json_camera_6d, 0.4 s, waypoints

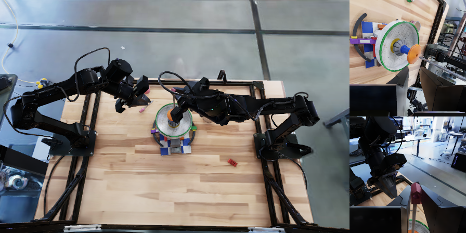R -1 -88 735, -74 -45 50, 64 -70 33, 12. L -113 -58 846, 72 31 63, 69 -47 -55, 15. Camera 1024, 1 -42 -91
{"right": {"position": [-0.001, -0.088, 0.735], "rotation": [-0.199, -0.558, -0.805, 0.639, -0.697, 0.326], "gripper": 0.012}, "left": {"position": [-0.113, -0.058, 0.846], "rotation": [-0.126, -0.827, 0.548, 0.687, -0.472, -0.553], "gripper": 0.015}}

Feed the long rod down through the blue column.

{"right": {"position": [-0.001, -0.088, 0.735], "rotation": [-0.198, -0.559, -0.805, 0.639, -0.697, 0.326], "gripper": 0.000}, "left": {"position": [-0.112, -0.032, 0.857], "rotation": [-0.110, -0.966, 0.234, 0.701, -0.242, -0.671], "gripper": 0.014}}
